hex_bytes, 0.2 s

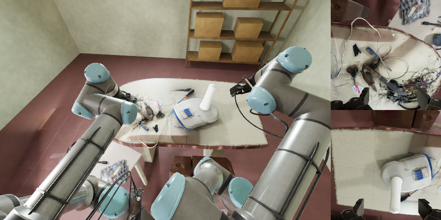R 347 498 515, -1 88 48, -100 1 -3, 88. L -261 586 556, -3 92 38, -100 -1 -6, 78. Camera 940, -2 76 65, 100 3 0

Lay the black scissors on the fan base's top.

80080080080080080000071B69BA407FA8D27E433B
